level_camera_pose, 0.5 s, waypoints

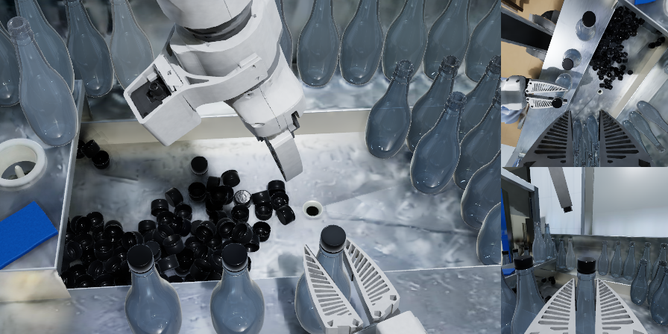R 90 736 412, -37 10 92, 93 -4 38, 35. L 28 585 449, 22 96 19, -49 -6 87, 48. Camera 981, 0 81 59, 100 0 0
R522684353463510592593496538035 L507646362522596519451494587048

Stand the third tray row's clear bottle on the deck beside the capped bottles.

R523685353463510592593497537000 L507646362523596519451494587050
